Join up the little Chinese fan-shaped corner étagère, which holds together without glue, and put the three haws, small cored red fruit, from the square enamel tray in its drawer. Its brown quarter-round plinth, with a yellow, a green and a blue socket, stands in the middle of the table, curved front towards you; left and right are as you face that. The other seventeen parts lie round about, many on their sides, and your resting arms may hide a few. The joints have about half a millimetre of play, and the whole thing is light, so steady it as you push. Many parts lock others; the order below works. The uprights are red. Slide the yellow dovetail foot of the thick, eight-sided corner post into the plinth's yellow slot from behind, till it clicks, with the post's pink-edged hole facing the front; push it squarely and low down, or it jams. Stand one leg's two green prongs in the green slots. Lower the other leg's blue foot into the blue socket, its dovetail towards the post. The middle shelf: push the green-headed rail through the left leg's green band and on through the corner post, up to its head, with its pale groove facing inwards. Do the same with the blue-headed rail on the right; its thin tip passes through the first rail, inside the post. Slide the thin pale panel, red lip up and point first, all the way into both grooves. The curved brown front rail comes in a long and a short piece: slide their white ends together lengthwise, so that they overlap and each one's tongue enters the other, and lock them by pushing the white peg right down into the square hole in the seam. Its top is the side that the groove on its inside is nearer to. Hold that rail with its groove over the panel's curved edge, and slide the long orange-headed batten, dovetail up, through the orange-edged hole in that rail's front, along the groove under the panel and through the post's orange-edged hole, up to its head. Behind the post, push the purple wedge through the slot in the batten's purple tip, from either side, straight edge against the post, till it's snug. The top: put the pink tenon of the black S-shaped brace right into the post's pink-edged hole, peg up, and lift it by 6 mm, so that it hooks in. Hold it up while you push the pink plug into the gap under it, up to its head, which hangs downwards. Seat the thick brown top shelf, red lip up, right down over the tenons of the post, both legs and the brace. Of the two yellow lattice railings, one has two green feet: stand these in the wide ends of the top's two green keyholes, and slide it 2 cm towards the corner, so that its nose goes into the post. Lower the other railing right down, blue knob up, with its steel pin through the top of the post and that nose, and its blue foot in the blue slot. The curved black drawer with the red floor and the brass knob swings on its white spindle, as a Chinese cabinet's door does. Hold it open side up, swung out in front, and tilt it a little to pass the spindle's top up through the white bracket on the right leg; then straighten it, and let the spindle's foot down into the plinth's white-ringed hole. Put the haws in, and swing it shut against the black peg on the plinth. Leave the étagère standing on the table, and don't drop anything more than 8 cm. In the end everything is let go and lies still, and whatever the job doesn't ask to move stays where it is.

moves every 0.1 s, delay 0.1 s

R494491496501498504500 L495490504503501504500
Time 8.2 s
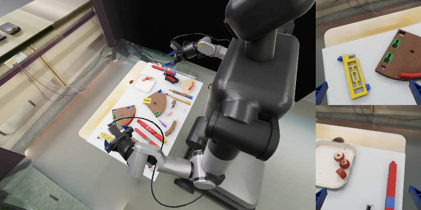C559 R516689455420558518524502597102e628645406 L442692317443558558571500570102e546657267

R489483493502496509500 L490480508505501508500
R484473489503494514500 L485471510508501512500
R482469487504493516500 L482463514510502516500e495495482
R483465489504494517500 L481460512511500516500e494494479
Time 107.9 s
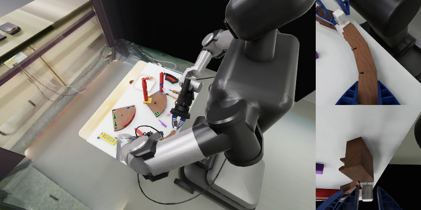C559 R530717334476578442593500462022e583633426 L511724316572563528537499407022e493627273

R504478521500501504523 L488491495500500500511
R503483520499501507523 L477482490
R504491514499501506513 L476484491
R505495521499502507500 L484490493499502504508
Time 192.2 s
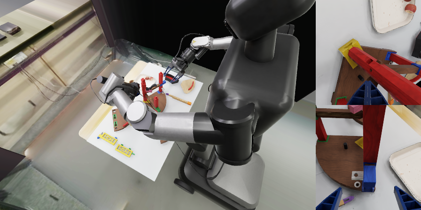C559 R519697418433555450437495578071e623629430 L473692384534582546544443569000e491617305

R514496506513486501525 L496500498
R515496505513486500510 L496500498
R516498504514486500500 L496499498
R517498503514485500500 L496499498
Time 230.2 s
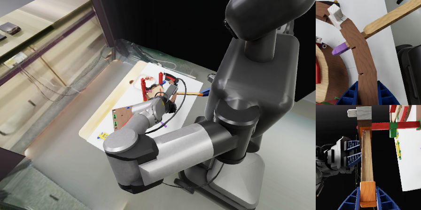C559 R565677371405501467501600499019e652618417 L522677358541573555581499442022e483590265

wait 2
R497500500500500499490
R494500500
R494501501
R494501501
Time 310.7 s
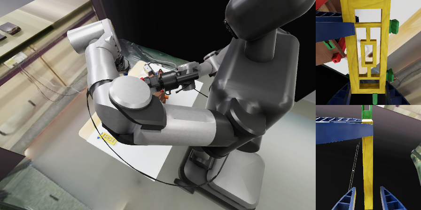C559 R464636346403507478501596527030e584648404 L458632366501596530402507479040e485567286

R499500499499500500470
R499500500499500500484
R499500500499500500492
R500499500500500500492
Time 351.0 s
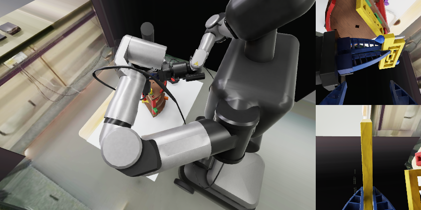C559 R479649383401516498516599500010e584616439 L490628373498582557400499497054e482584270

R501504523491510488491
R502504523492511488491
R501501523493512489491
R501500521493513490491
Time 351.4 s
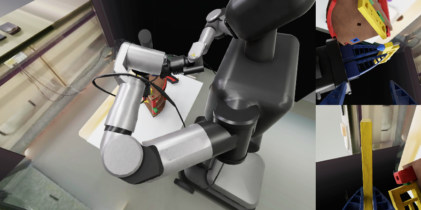C559 R480652392407535510533593483010e582611441 L490628372499580560400500497054e483586266

R501499522494514490491
R502499519494514490491
R502497518494514491491e487499495
R502497518494515492491e486500494
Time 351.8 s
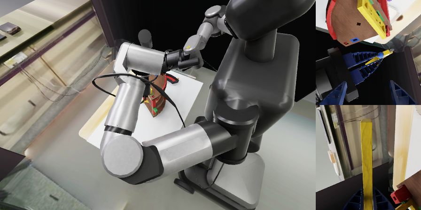C559 R481653402417551525542585468010e577608440 L490628372499580560400500497054e483586266

R503498518494516492491
R503497517494516492491
R502495516494516492491
R502494514493516493491
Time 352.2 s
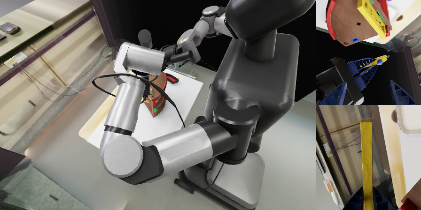C559 R484653409432564537544575451010e571607437 L490628372499580560400500497054e483586266

R502494513492515493491
R502495511492515492491
R501494510492516493491e483483494
R501494506490514493491e484478495
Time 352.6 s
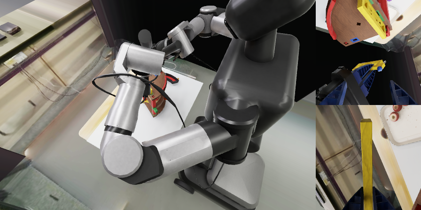C559 R485652414450575542539564433010e565604435 L490628372499580560400500497054e483586266

R500492506490513492491
R499492502488511491491
R498494495486509491491
R498496491486505490491e490476496
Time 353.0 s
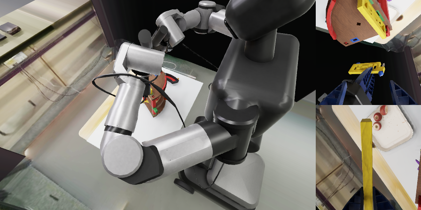C559 R486650415467587536533546418010e560597432 L490628372499580560400500497054e483586266

R497497487485502489491e491473496
R497495489487499489491
R498498485487496489491
R499503476487494488491
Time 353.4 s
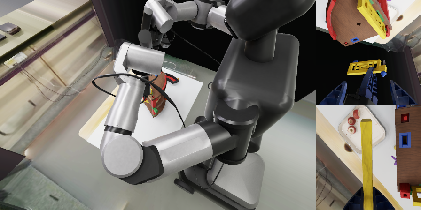C559 R486649409482597517539523411010e556590430 L490628372499580560400500497054e483586266

R499505475488494489491e485489485
R499504483493496493491e491487491
R498505492498498497491
R499508487498498497491
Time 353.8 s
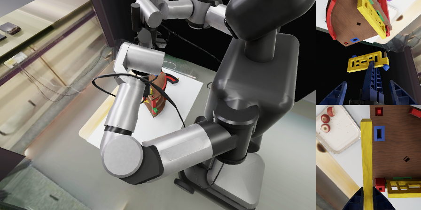C559 R485650401493600502548505412010e551587425 L490628372499580560400500497054e483586266

R500509486498498497491
R500508489498499498491
R500506492e497493497
R501505495e498490498
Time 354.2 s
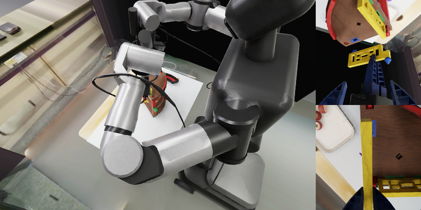C559 R485652396496600499550502413010e549588423 L490628372499580560400500497054e483586266

R501504502
R501506501
R501507500
R501508500
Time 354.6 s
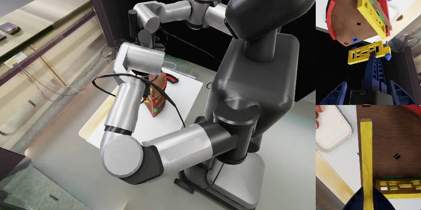C559 R485654396496600499550502413010e549586423 L490628372499580560400500497054e483586266

R501508499
R501506499e499497499
R501503499e499495499
hold
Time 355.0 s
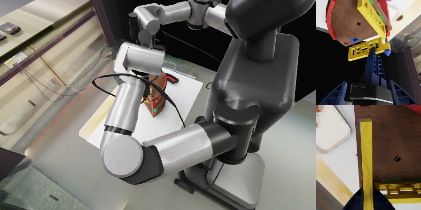C559 R485656395496600499550501413010e549586423 L490628372499580560400500497054e483586266

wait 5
R500502500
R500503500500500499491
R500505500
R501507499
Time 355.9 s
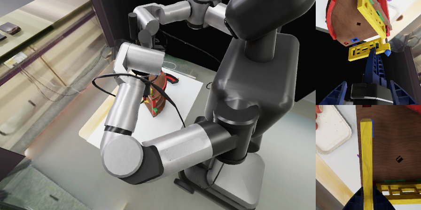C559 R485657396496600499549501413010e549586423 L490628372499580560400500497054e483586266

R501508499
R500508499
R500506499
R501503499
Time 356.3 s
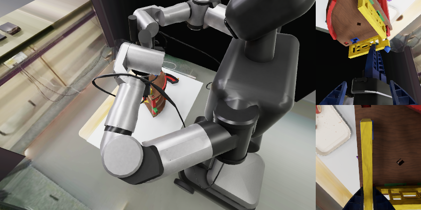C559 R485659396497600499549501413010e549587423 L490628372499580560400500497054e483586266

hold
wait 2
R500504500
R500507500
R500506499
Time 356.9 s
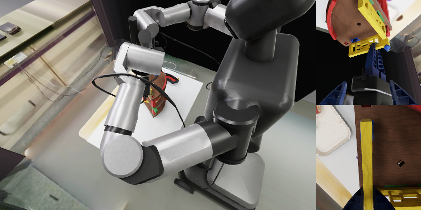C559 R485660396497600499549501413010e549588423 L490628372499580560400500497054e483586266

R500506500
R500507500
R500507500
R500503499
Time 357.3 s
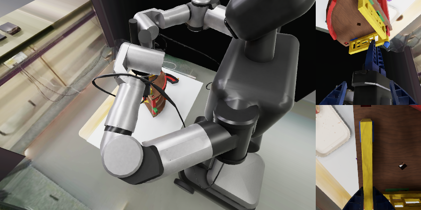C559 R485662396497600499549501413010e549589423 L490628372499580560400500497054e483586266

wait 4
R500500500
R500500501500500500514
R500500501500500500514
R500500500500500500511
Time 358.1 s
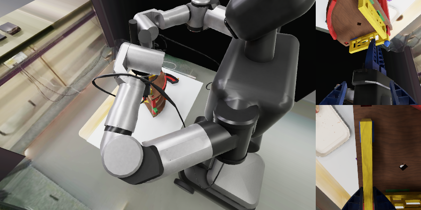C559 R484663396497600499550501413016e549589422 L490628372499580560400500497054e483586266

R500500500
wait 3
R500485500
R500470500
R491470507499504504513
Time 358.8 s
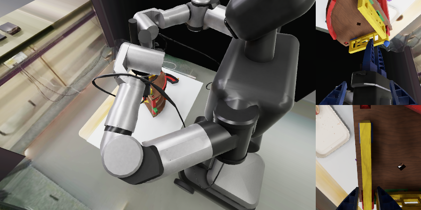C559 R485660396498600499550501413022e549588423 L490628372499580560400500497054e483586266

R485480513497508506513
R491491526496512509507
R497497533495515511500
R510507535496513510500
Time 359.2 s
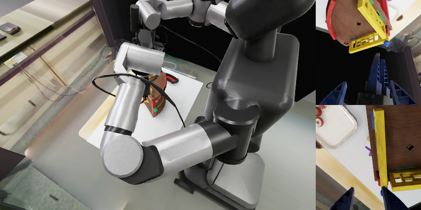C559 R481653403487599496538501408035e554585428 L490628372499580560400500497054e483586266

R516513530496510508500
R520515527496509507500
R520516525497508507500
R522518523497507506500
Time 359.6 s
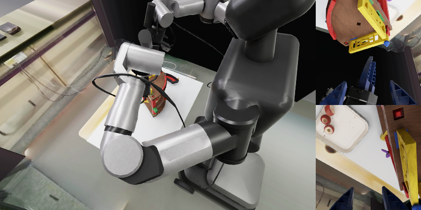C559 R486658415474596494523500403035e569588439 L490628372499580560400500497054e483586266

R524520523497507505500
R515512515498505503500
R516513513498505503500
R517516515498505505500
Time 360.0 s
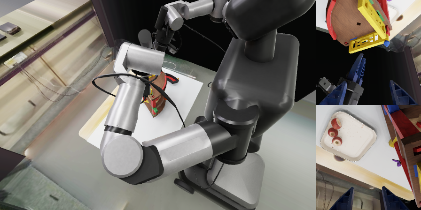C559 R493664422467594493515498401035e583591445 L490628372499580560400500497054e483586266

R526523521498507504500
R516514512498504502500
R517515511499504502500
R517518513498506505500
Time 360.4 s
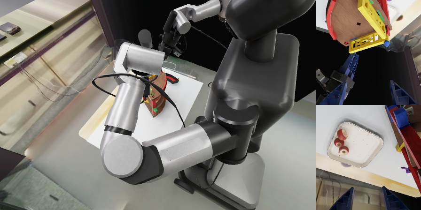C559 R500671428461592493508496400035e593591448 L490628372499580560400500497054e483586266

R526526517498507504500
R518517510498504502500
R517517509498504502500
R517520512498505505500
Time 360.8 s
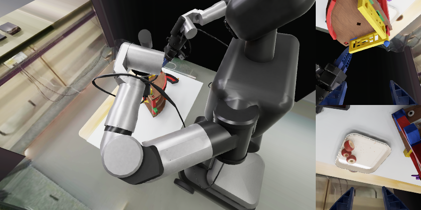C559 R507678433455589494501493400035e603592448 L490628372499580560400500497054e483586266

R525528514498507504500
R518519508498504502500
R516519506498504502500
R516523510498507505500
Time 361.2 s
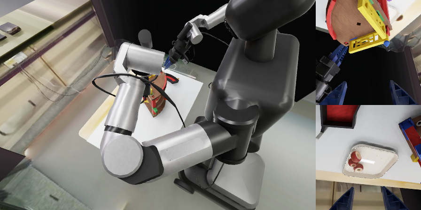C559 R513686437450586494495491401035e610593448 L490628372499580560400500497054e483586266

R523532511497508504500
R516521506498505502500
R511520503498505503500
R508522502498506506500
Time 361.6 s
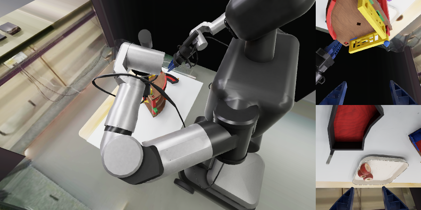C559 R519696440444583497487488402035e615598446 L490628372499580560400500497054e483586266

R514528501497507504500
R511522501497506503500
R505513501498504502500
R502511500499503502500
